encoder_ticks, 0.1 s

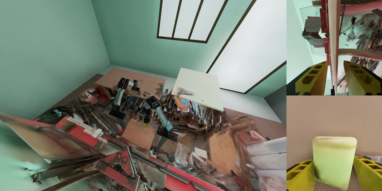R joints 179 140 89 -9 -5 -5, -545 -316 -64, -51 -8 -86, -11 99 -3, 74. L joints -123 146 72 -89 -59 -77, 6 57 1, 99 -4 -15, -15 -1 -99, 36. Camera 355 182 920, -62 -25 -74, -38 93 0
4088,3636,3060,1950,1991,1992,74,651,3714,2866,1040,1381,1177,36

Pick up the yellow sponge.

4083,3608,3038,1939,2006,1987,67,668,3734,2873,1009,1338,1157,21
